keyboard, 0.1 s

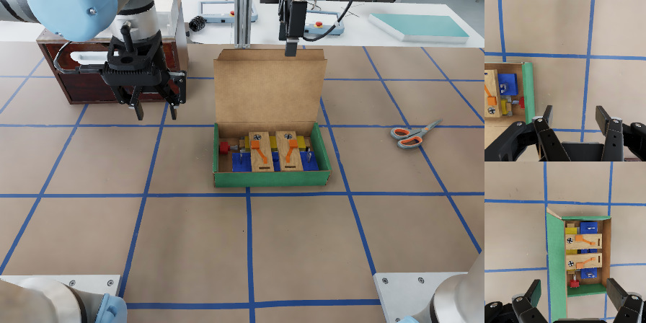R 101 314 587, 0 99 -14, 4 -14 -99, 88. L -167 403 469, 0 100 0, -100 0 -5, 64. Camera 577, 2 76 65, 100 -2 0

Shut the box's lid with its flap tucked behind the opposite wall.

-
